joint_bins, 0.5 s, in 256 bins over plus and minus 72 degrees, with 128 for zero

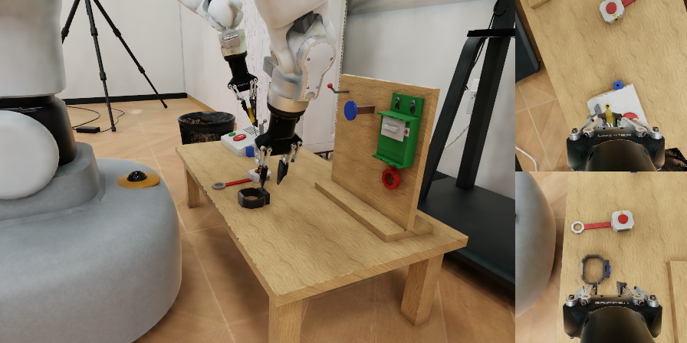R joints 37 53 -114 92 59 -12 -30, 448 -151 282, 1 35 -94, 100 -2 0, 34. L joints -40 -51 103 -90 -24 22 42, 559 224 344, 25 -3 -97, -92 32 -25, 13. Camera 162 -740 559, 37 85 -36, 92 -40 0

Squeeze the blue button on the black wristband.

128 128 128 128 128 128 128 87 130 127 128 131 128 127 127 0
